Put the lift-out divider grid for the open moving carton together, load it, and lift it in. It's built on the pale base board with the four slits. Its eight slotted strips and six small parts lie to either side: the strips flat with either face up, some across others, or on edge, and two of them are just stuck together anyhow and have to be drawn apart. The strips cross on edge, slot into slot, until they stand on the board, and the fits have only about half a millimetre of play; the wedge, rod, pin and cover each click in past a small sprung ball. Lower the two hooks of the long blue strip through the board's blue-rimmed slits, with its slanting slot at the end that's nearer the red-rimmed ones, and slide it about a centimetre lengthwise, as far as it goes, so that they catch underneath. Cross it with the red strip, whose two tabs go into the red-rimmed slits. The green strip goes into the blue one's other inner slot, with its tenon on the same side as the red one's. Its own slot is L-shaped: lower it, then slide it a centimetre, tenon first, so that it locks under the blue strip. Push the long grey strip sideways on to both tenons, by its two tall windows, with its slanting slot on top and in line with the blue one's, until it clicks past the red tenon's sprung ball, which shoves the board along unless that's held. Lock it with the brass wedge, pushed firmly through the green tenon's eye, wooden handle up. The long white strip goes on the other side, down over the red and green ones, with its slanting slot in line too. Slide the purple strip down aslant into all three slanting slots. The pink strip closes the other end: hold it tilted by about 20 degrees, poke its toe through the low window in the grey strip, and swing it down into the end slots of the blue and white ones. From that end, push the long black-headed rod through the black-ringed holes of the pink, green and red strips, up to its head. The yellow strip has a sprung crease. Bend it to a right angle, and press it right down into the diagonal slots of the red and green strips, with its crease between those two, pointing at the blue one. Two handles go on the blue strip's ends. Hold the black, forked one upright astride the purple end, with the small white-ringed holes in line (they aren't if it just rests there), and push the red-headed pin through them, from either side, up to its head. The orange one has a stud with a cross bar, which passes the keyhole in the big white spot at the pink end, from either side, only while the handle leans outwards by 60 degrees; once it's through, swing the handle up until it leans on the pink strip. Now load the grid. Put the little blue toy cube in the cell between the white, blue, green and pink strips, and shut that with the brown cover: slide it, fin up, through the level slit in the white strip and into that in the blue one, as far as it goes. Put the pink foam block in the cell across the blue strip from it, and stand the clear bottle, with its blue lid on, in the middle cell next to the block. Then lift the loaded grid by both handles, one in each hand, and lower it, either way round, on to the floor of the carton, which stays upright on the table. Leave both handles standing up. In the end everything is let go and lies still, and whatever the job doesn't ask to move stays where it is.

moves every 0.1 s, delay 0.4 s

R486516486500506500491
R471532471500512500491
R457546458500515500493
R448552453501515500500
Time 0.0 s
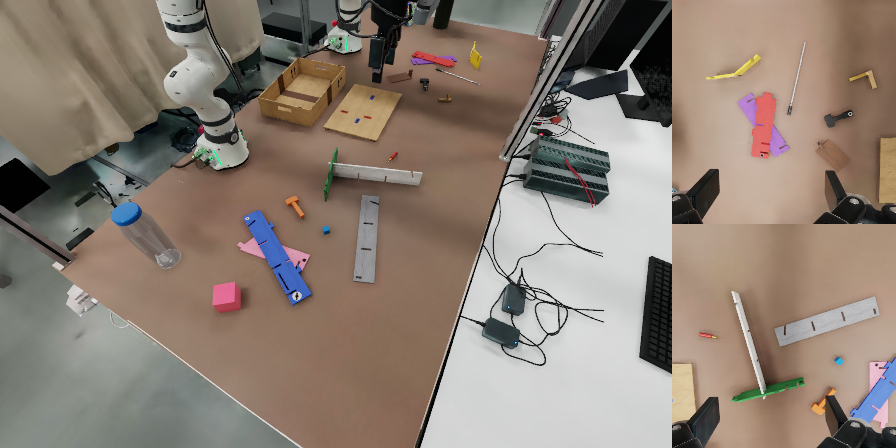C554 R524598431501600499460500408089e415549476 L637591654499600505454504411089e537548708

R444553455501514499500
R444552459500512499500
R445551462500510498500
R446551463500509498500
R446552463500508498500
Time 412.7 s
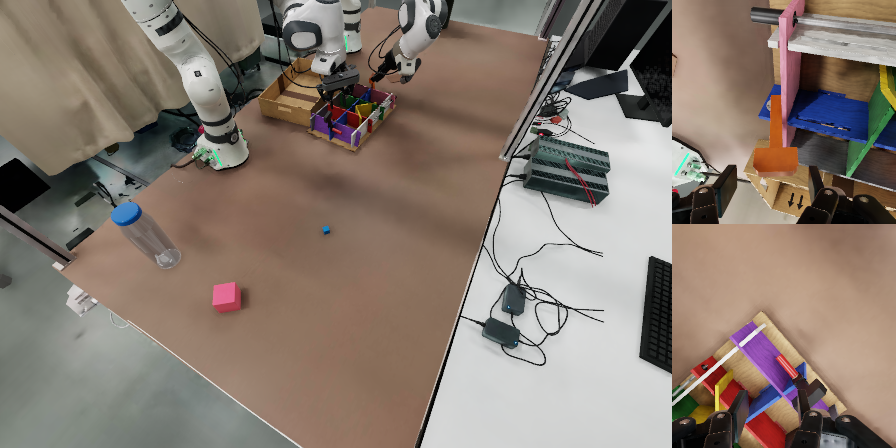C554 R496665502507599514405511470046e387543481 L537676579456573553448528419064e535592649

R466514418501499504500
R465515419501499505500 L501501502
R468516418501499505500 L501501502
R471516416500498506500
R480518414500498506500
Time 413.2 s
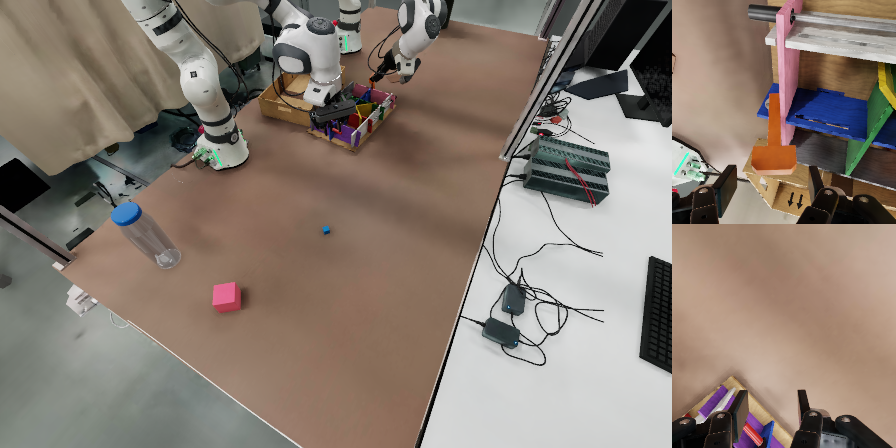C554 R489669464505599515405509471046e386544477 L536676579456573553448528419064e535592649

R487520414501498507500
R496524414502499507500
R502528413501499508500
R509535413500499509500
R513542414500498510500
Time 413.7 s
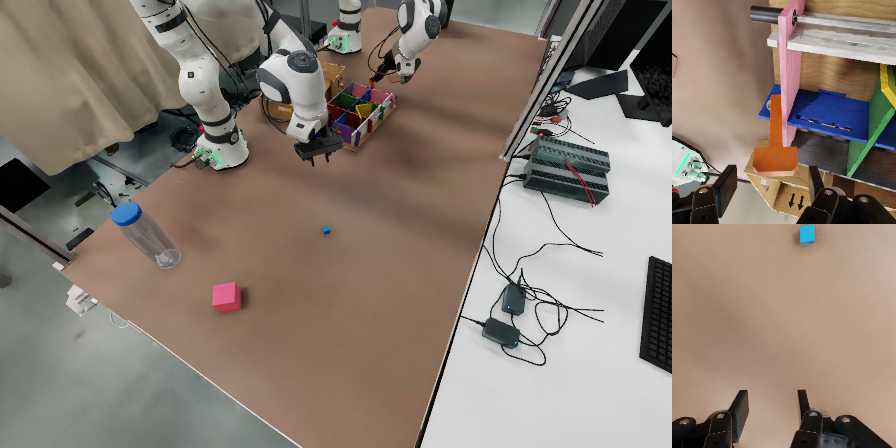C554 R481673435504599516405508471046e391545474 L537676579457573553448528419064e535592649

R516552431500498510500
R518560449501498508500
R513547471502498506500
R508529486502499504500
R505509494
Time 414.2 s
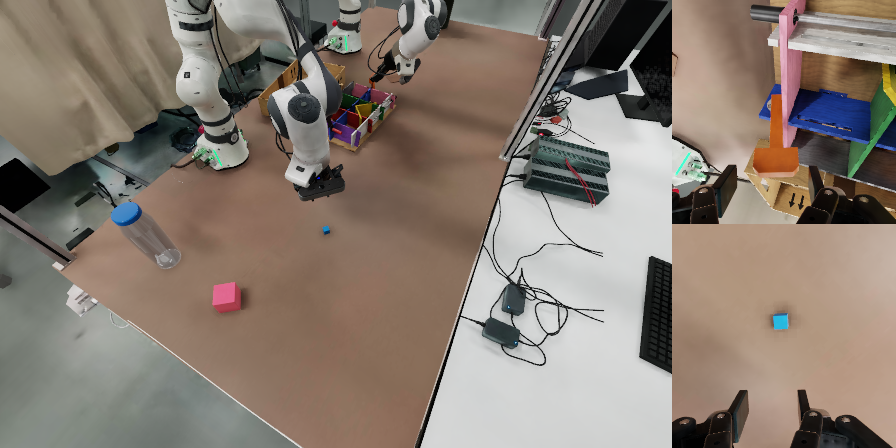C554 R482682404501598518404506472046e420552474 L536676579457573553448528419064e535592649

R505496498
R503491500
R501492501
R499494502
R499496502
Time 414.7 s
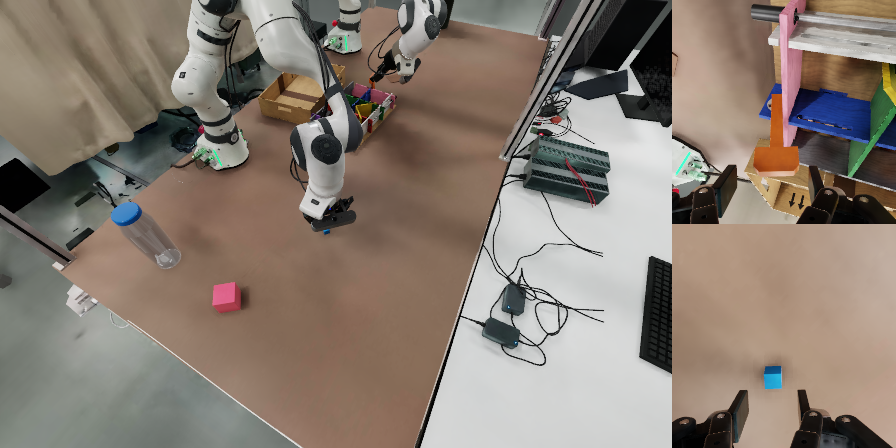C554 R486697394494598516405499469046e440565470 L536676579457573553448528419064e535592650

R499498503
R500498502
R499499502
hold
hold
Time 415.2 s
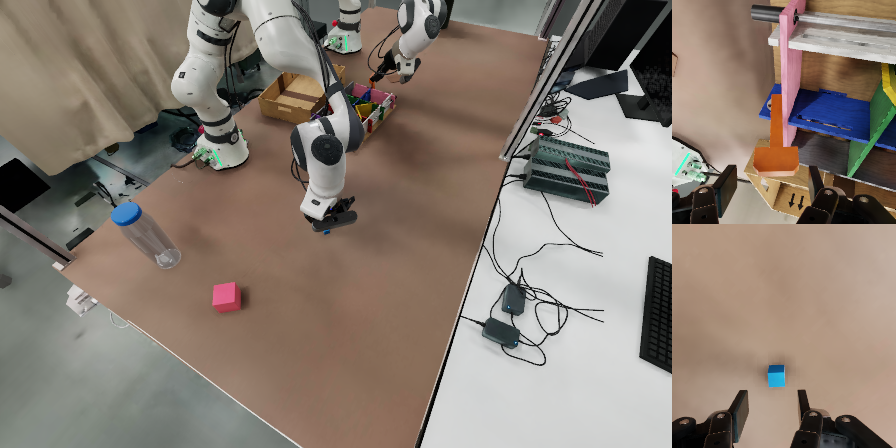C554 R486696394494598518405500470046e439565469 L536676579457573553448528419064e535591650

hold
R499500501
R499500502
R499500501
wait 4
R499502501e499500498
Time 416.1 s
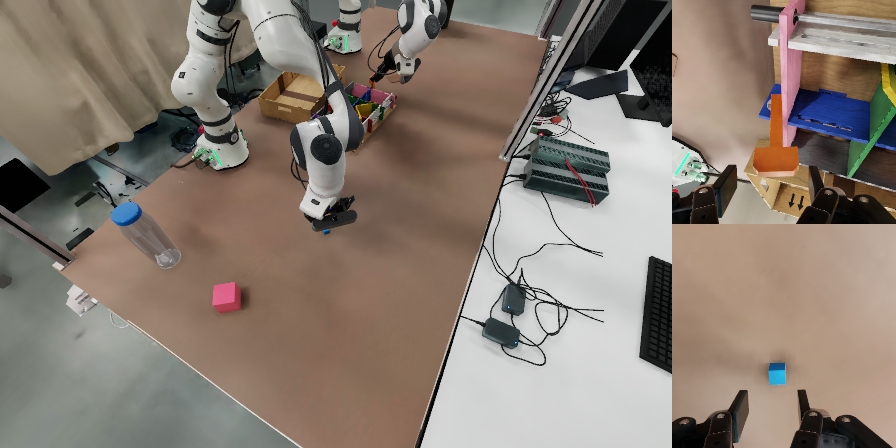C554 R486695394495598519404501470046e439565469 L536676579457573553448528419064e535591650

R496506502501500501500e495499492
R494510503502500502500e489497483
R494511503502500502500e481495473
R495507499e473492468
R499499495e467489469
R503491492497502499500e466488474
R506486491495502498500e468488480
R506487492495502498500e476490488
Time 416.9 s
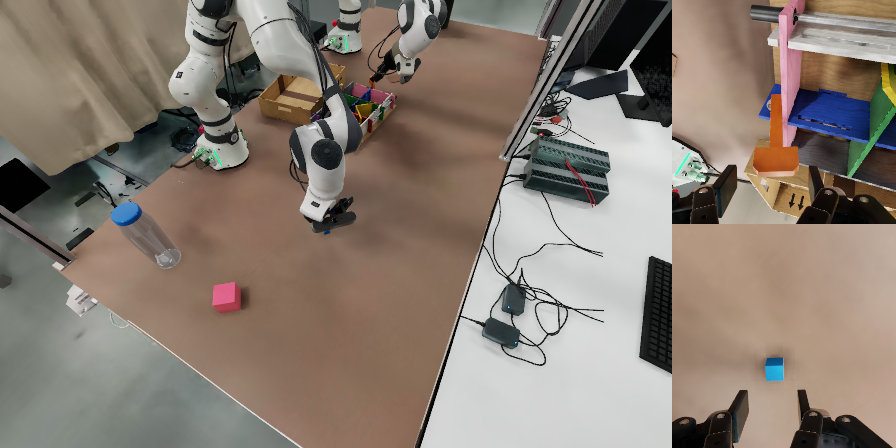C554 R485698396493597522405500469046e436564465 L536676579457573553448528419064e535591650

R503492495496502499500e485494494
R501497497497502501500
R500501497497501501500
R499503497498501502500
R499504497498502501500
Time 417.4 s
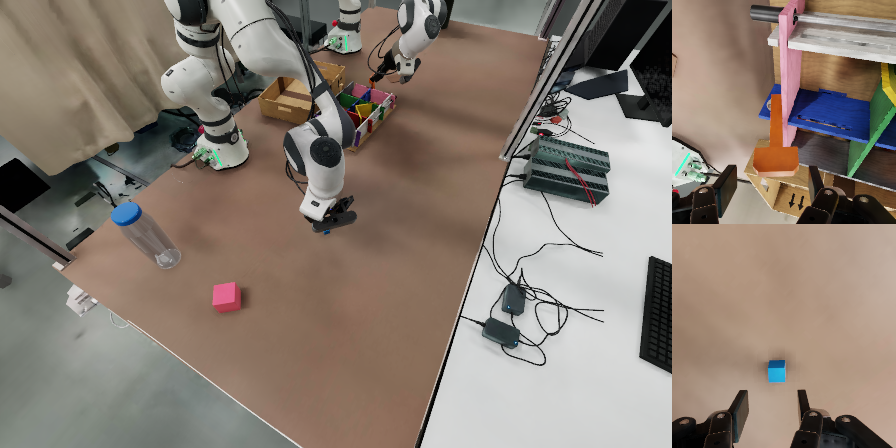C554 R486695395495598521405502469046e427561457 L536676579457573553448528419064e535591650

R498503496498502501500
R499503496
R499502497
hold
hold
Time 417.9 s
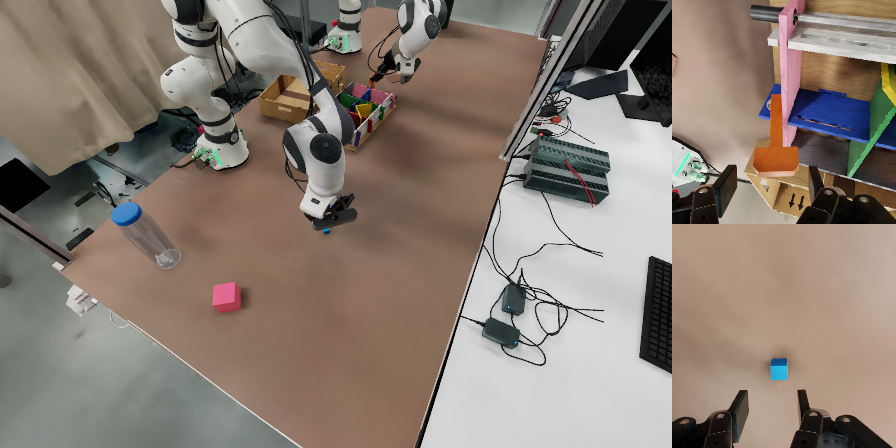C554 R486695395495598520405501469046e426560457 L536676579457573553448528419064e535591650

hold
hold
R499517503
R498533506
R498542508
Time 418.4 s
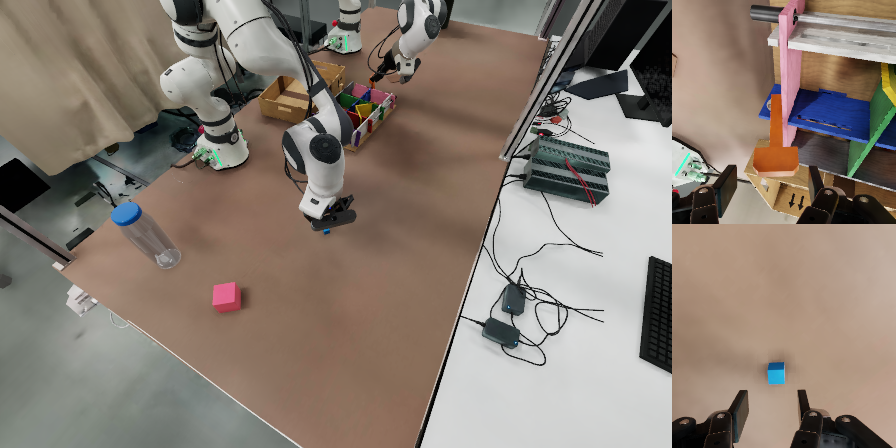C554 R486695394495598519405501470046e426561456 L536676579457573553448528419064e535591650

R499546507501499501500
R501538505
R502530503
R503521501
R504515500
R504509499
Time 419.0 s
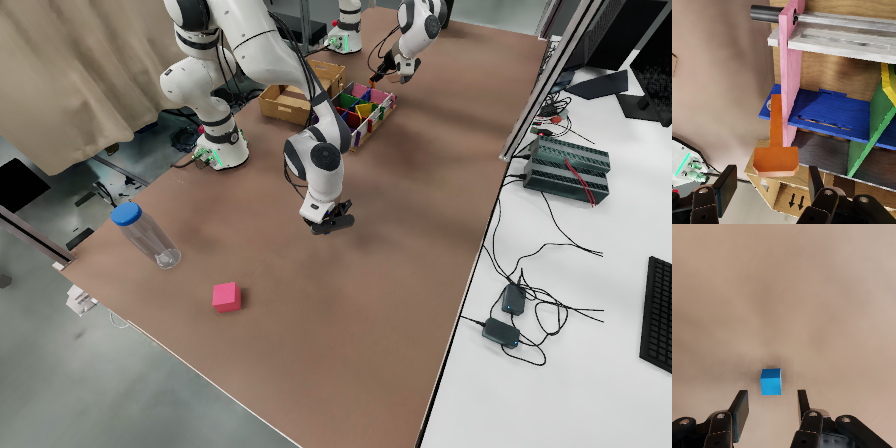C554 R484707397493598518405499469046e428563454 L536676579457573553448528419064e535591650

R505506499
R505504499
R505504499
R505504499
R505504499
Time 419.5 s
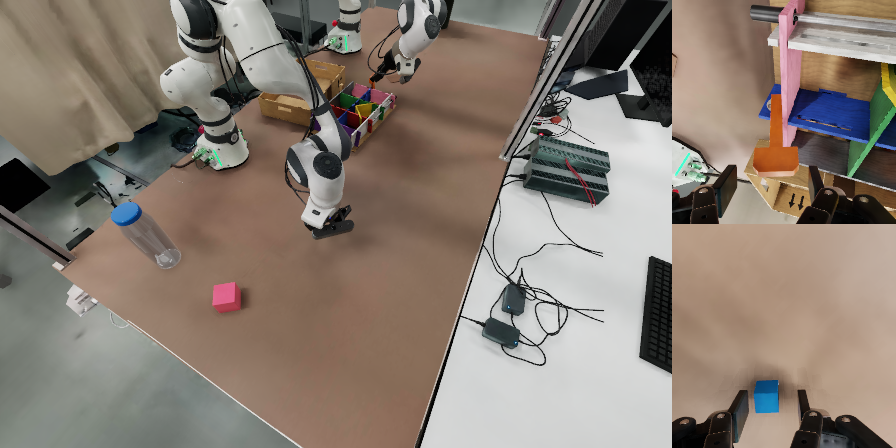C554 R484711397492598517405498469046e431566453 L536676579457573553448528419064e535591650

R504504499
R503503498
R503502498
R502501498
hold
hold
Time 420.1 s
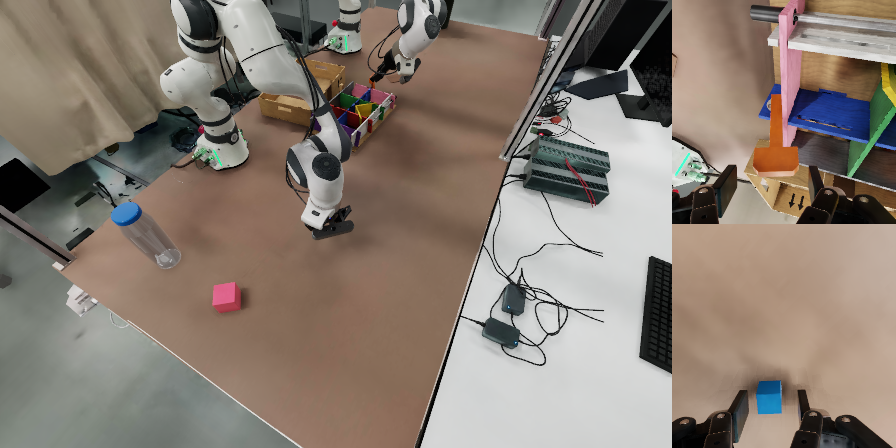C554 R485712398494598518405499470046e431566453 L536676579457573553448528419064e535591650

hold
hold
hold
R499499501500500500460
R499499501500500500460
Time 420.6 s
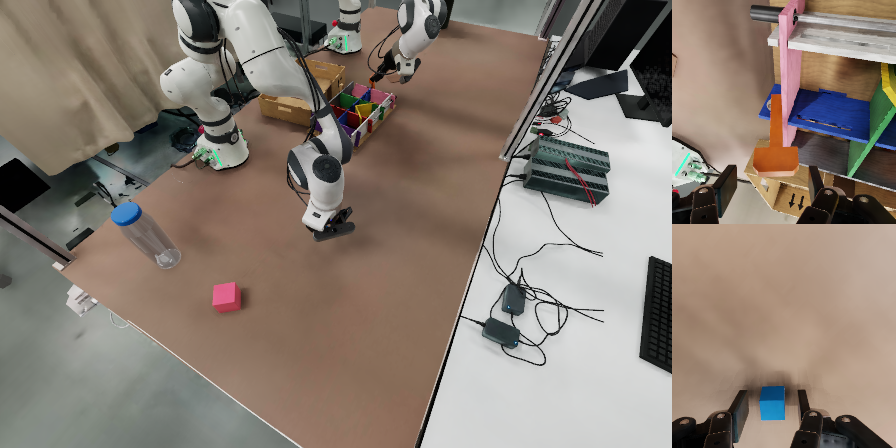C554 R485713397494598519405500469046e432567452 L536676579457573553448528419064e535591650

R499499501500500500460
R499499501500500500466
R499499501500500500475
R499499501500500500481
R499499501500500500481
R499499501500500500481
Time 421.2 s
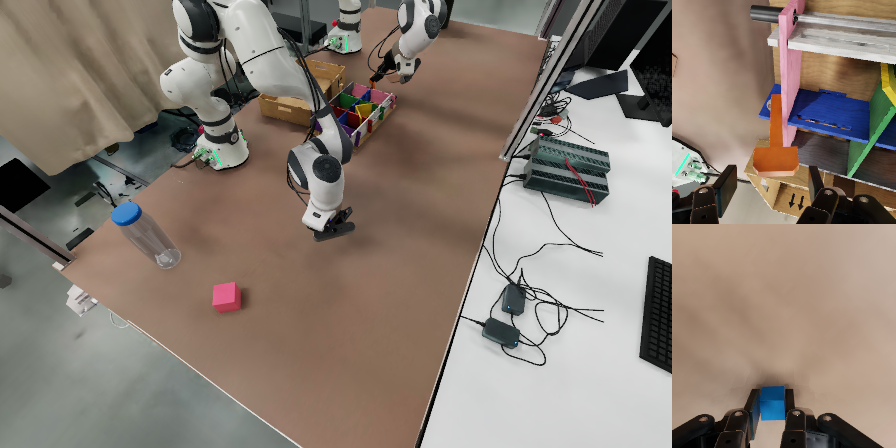C554 R485713397494598519405500469019e432567452 L536676579457573553448528419064e535591650

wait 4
R499488501 L503494503495507503470
R499477501 L506488507489513506470
R504465514 L510485512484519508472
R508456529500501501490 L512483519481521509482
R515455552 L514484528481523509492
R519457570499503502490 L515486535481524509500
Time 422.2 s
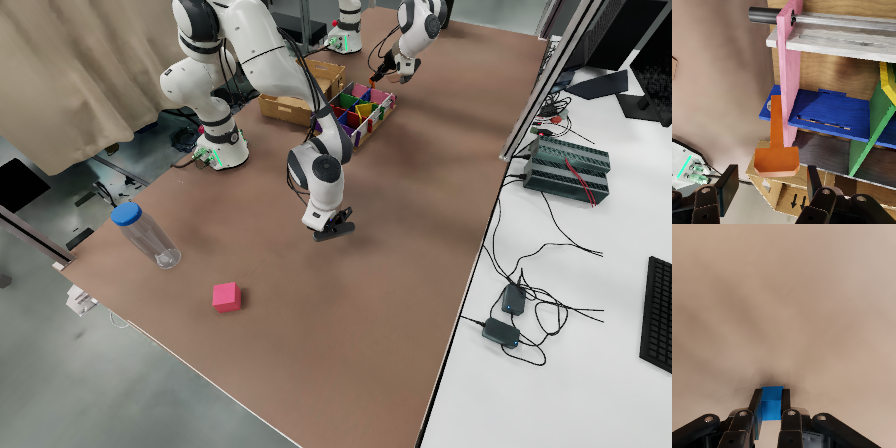C554 R485711397495598519405500470019e431566454 L538675579458574552443524421051e535589651

R521463582499503502490 L517489541482525508500
R521468587499503502490 L518492545482526508500
R520473587499503502490 L520494548482527508500
R520476584498503502490 L521495550482527507500
R521478582498503502490 L523497553483527506500
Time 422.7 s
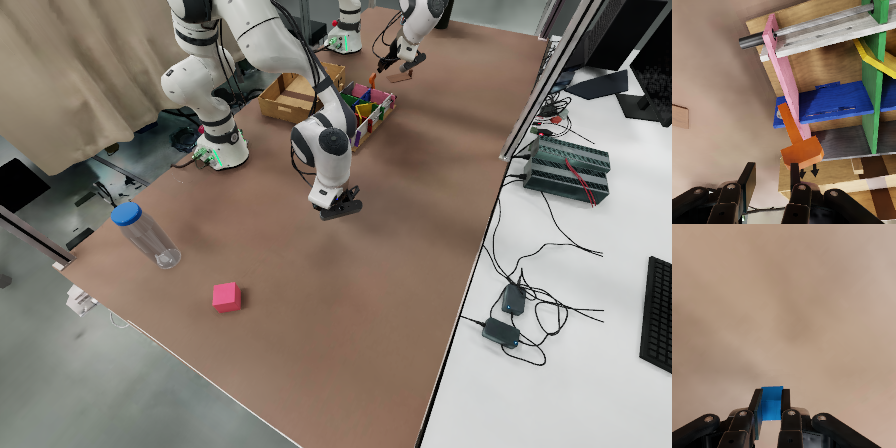C554 R492699410496598520405502470019e427559461 L545671582464582545423501437033e534577658

R522480581497503502490 L524497554483527506500
R522482580497503501490 L525499555484527505500
R522483580497503501490 L526500555484528505500
R522484580497504501490 L526502555484528504500
R522486580497504500490 L526503555484528503500
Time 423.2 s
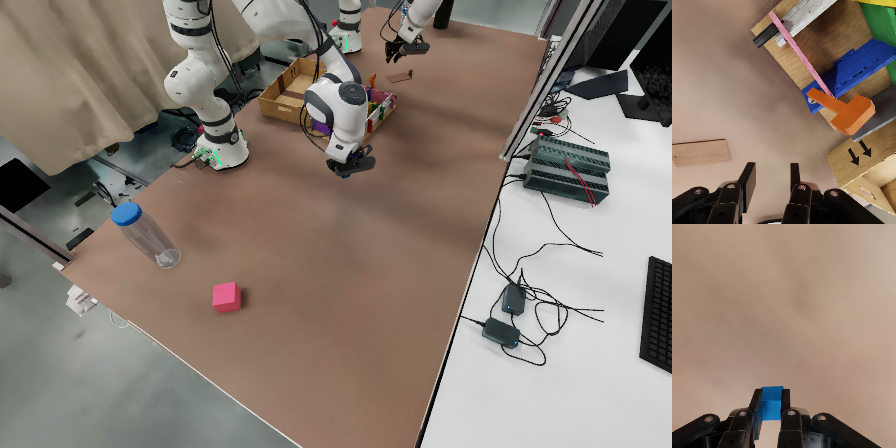C554 R504689447495598521404502471019e421552475 L557668597472589536405481473033e533561674

R522487580497504500490 L527505554485529502500
R522488580497504500490 L527506554486529502500
R524489581498504500490 L527508553486529501500
R527489581498504500490 L527510551486529501500
R529490581498504500490 L525512549487529500500
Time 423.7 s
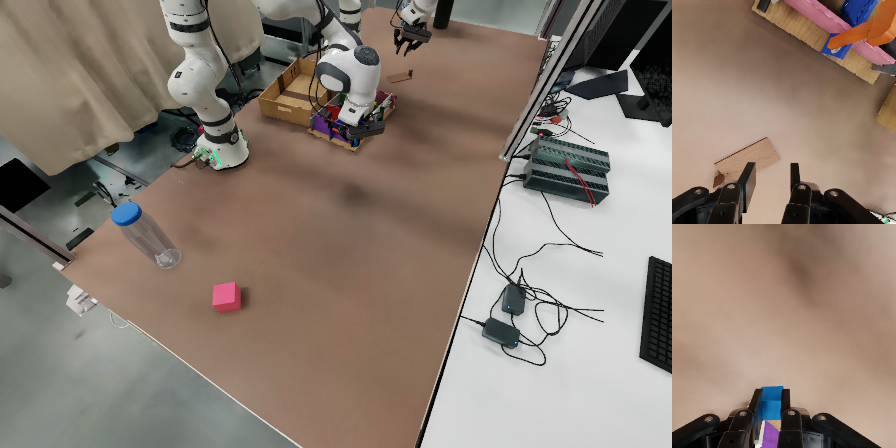C554 R512684477494598521404500472019e419550482 L569669612479594528404475510033e531552688

R531493582498504500490 L524514548488529499500
R533498582498503500490 L522516545488529499500
R535501582497503500490 L520517542489530498500
R537504582497503501490 L517519539489530498500
R539506583497504501490 L515521536490530497500
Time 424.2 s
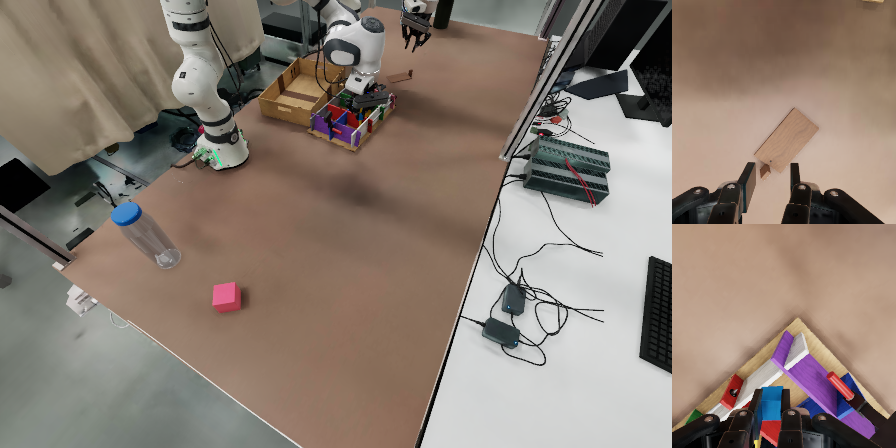C554 R519678514495598521403501474019e421550490 L583673630488598517418481554033e527547700

R539510581498504501490 L512524531491530496500
R538513580498504501490 L510526528491530496500
R534518569498504502490 L504537524493522497500
R531522559498504502490 L499548523495514498500
R525526538498503502490 L497539517498506499500
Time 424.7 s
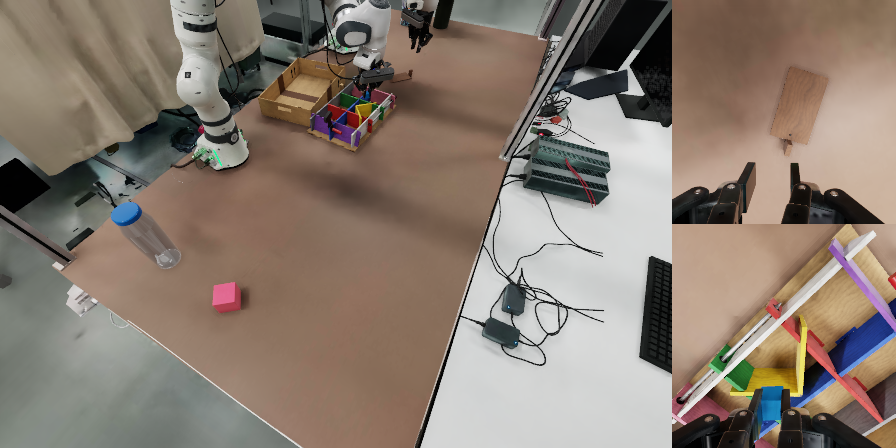C554 R526676543496598521403501475019e428555497 L591679640496600508443491582033e526545706

R520529522497503501490 L497528511
R515529509497503501490 L499514506
R513528503497502500490 L501506503
R512519502498502499490 L501503503
R511512502498502499490 L500502503
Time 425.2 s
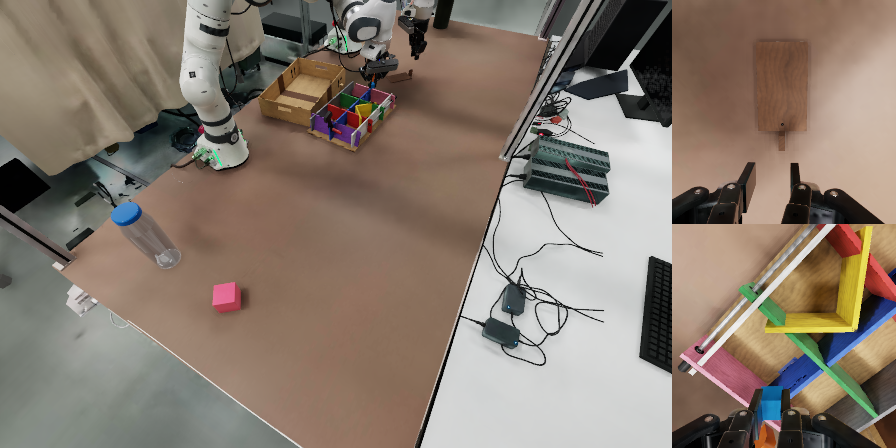C554 R534683568495598521403500477019e439564505 L592693648502600502467499594033e528546706

R511506502498502498490 L500502503
R511502501498502498490 L499502502
R510502501498502498490 L498502501
R509502501498502498490 L497502500
R508503501 L497502499
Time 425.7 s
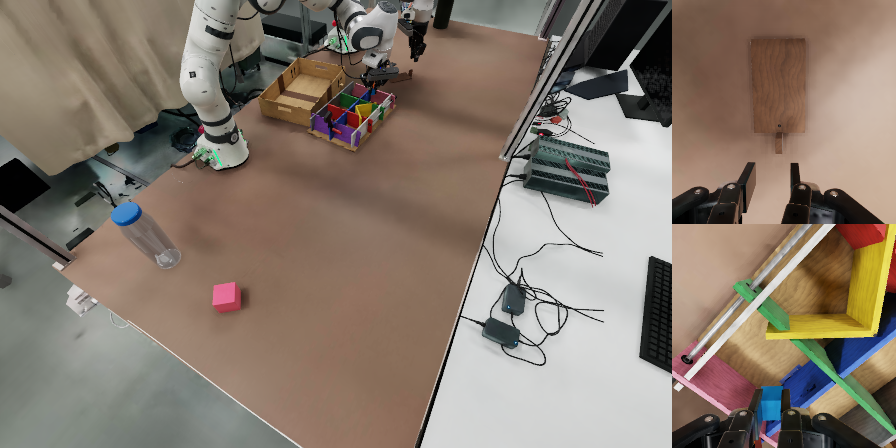C554 R534689568494598521403499478019e443568507 L593694648502600502467499594033e529546704

R505503502 L498501499
R503503502
R501502502
hold
hold
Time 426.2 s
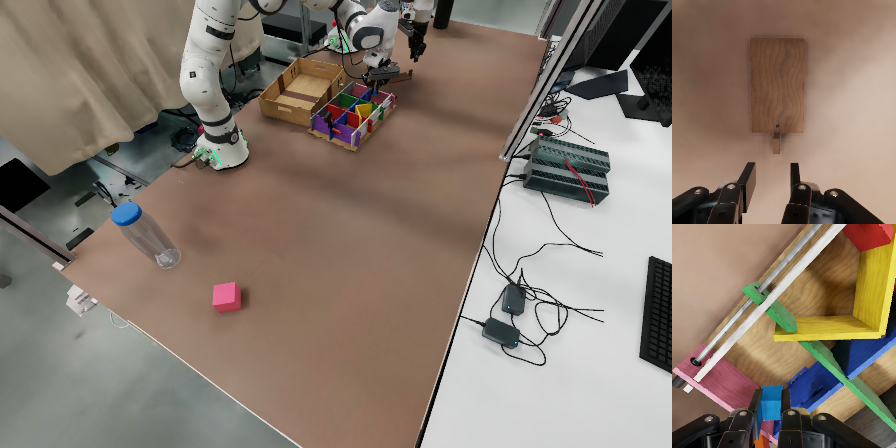C554 R537689568496598520402500479019e444569507 L592694649501600501465499594033e530546704

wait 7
R499506499
R499513499
R499524499
R499533499
R499536499
R499536499
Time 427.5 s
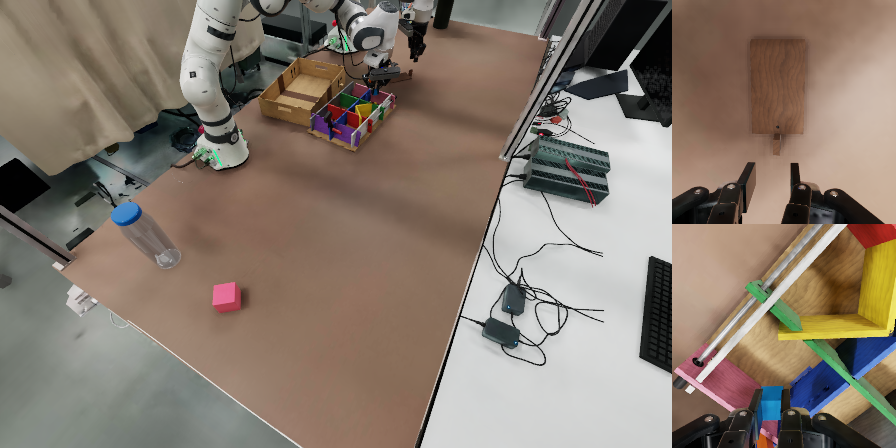C554 R537691569496598519402500480019e445571507 L592694648501600501465499594033e530546704

R499529499
R500523499
R500518499
R501515500
R501511500
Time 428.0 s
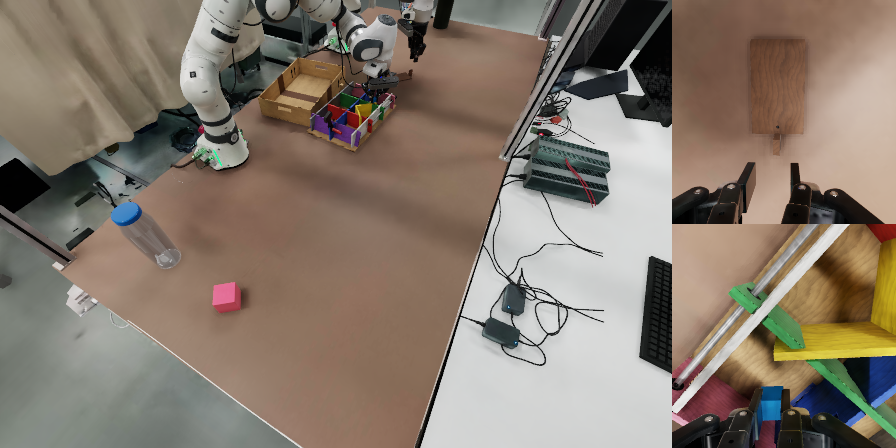C554 R537701569496598519402500481019e448574508 L592694648501600501465499594033e530546704

R501507500
R502504500500498500514
R502502499500498499510
R502502499500498499510
R502502499
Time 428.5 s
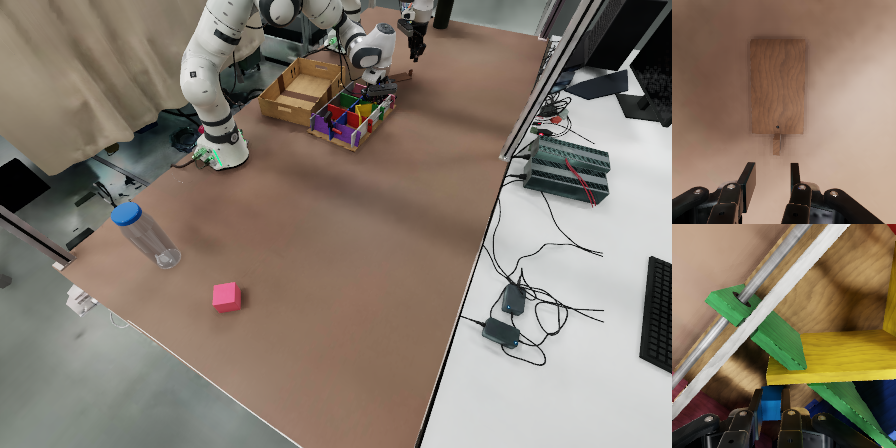C554 R536707568496598519402500481019e450577509 L592694648501600501465499594033e530546704

R501502500
R501502500
R501502500
R500502500
hold
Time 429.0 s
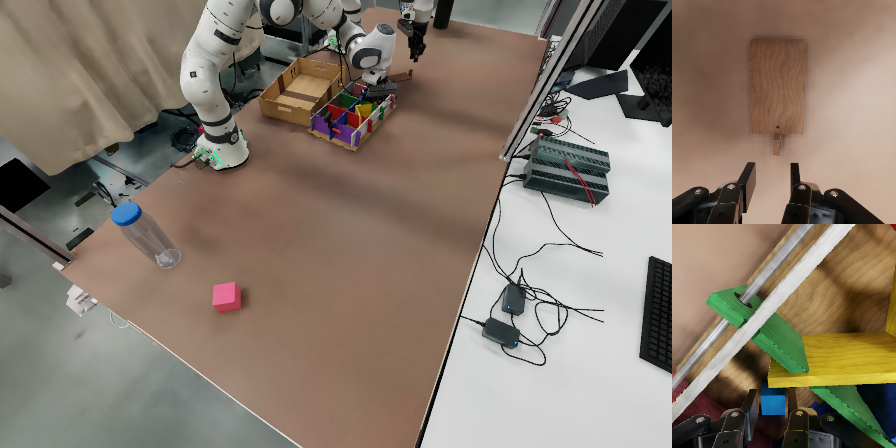C554 R537707568496598519402500480029e450577509 L592694648501600501465499594033e530546704

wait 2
R500488497
R501475494
R500462492
R498451490
R495444489
R493443489
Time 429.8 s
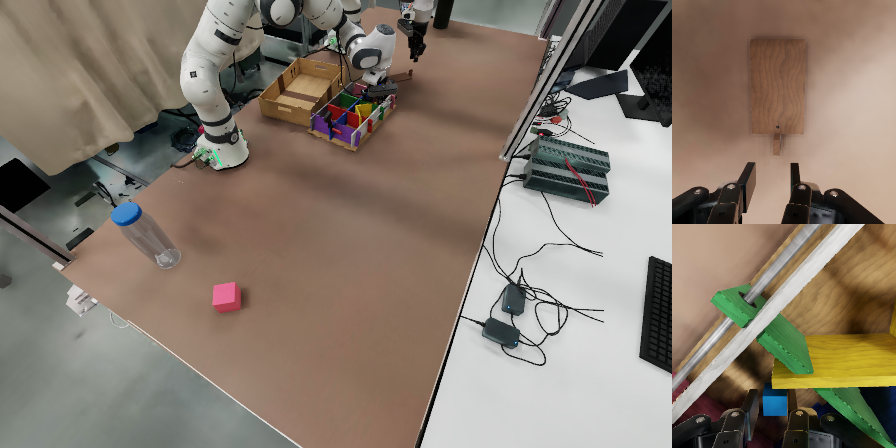C554 R538707568497598519402501479029e450577509 L592694648501600501465499594033e530546704

R491457491
R490473494501500503500
R488486496501500503500
R488493497501500503500
R489495498501501503500
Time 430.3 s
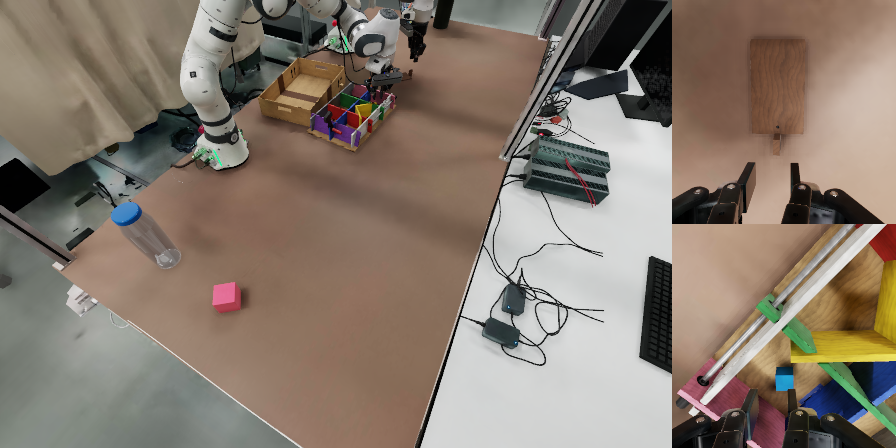C554 R540693566499598518402502479029e446572507 L592694648501600501465499594033e530546704

R489494498501501503500
R490493499501501503500
R492493499
R495494500
R497496501
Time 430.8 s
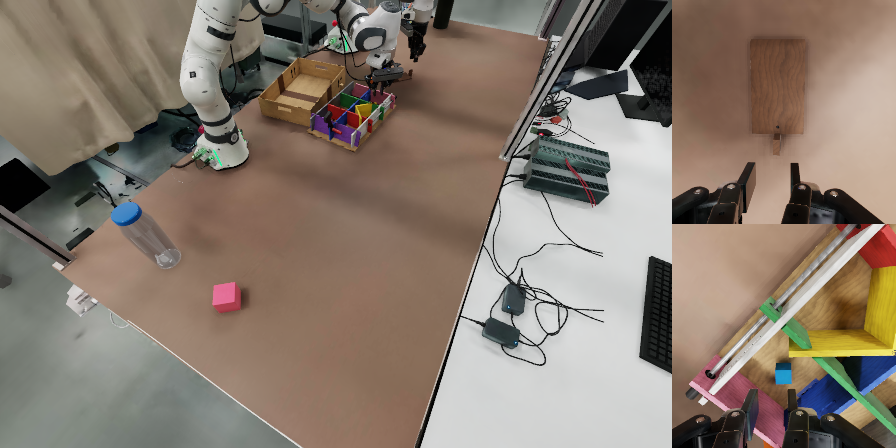C554 R540690565497598518402501479029e444570507 L592694648501600501465499594033e530546704

R498499501
hold
R501502500
R502502500
R502501500
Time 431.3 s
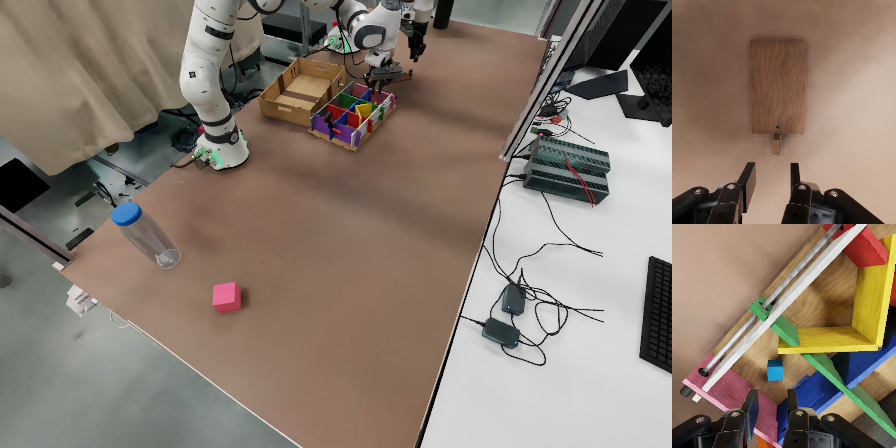C554 R538688564496598519402500480029e443568506 L592694648501600501465499594033e530546704

R502501501
R502501501
R502501501
R502501501
R502501501
R502501501 L500517500
R502501501 L500533501
R502501501 L500543501
R502501501 L499549502500501501500
R502501501 L499543501
R502501501 L500536499
R502501501 L500526498
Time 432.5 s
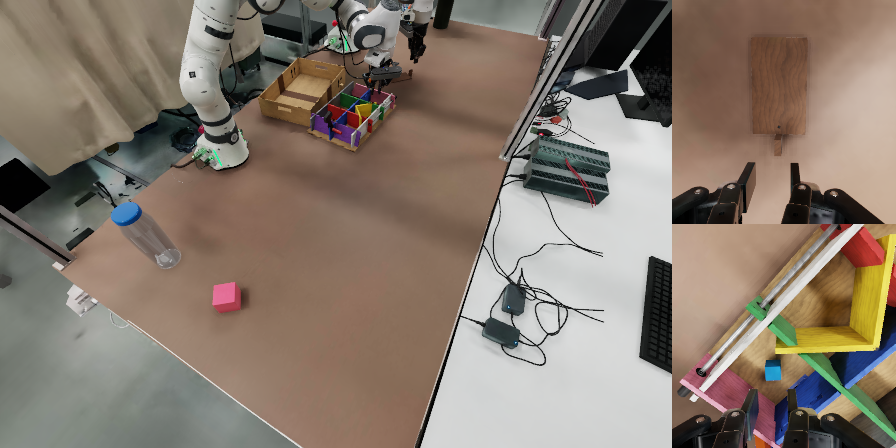C554 R537688564495598519402499479029e443568506 L593697648502600501465500594033e531547702

R502501501 L501519496
R502501501 L501513496
R502501501 L501509496
L501507497
L501506497
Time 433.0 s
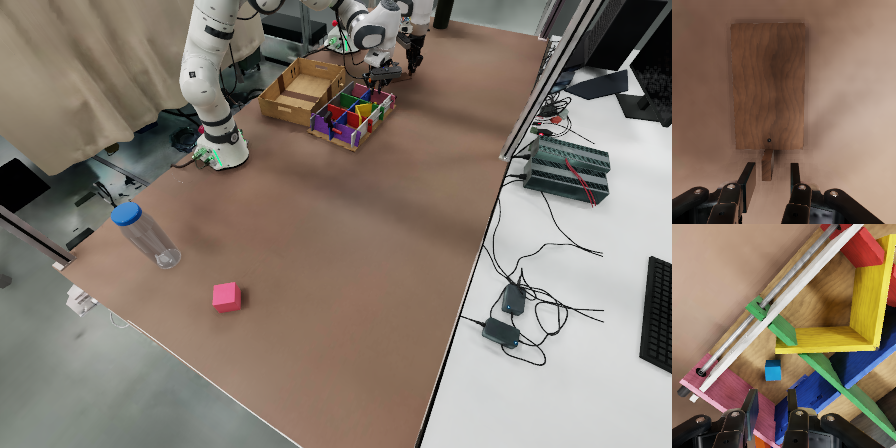C554 R537688564495598519402499479029e443568506 L592709650501600501466499594033e538551695

L500506497
L500506498
L500505498
L500503499
hold
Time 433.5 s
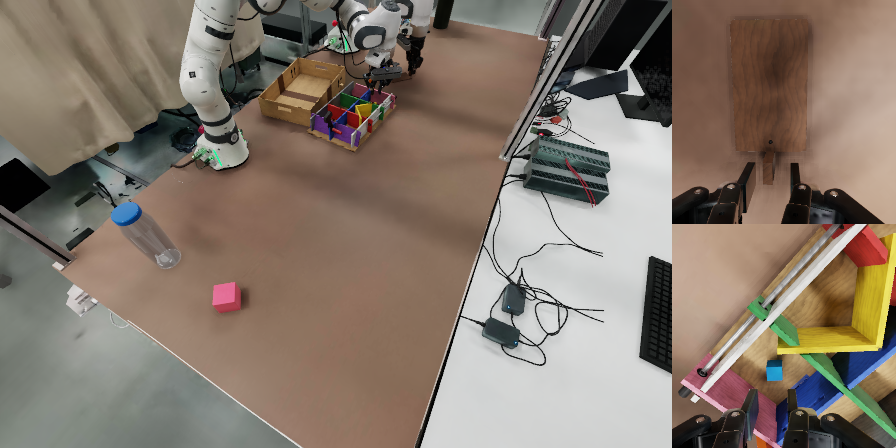C554 R538688564495598519402499480029e444569506 L592710649501600501466500594033e539552693

hold
hold
hold
hold
L500499501500500500466
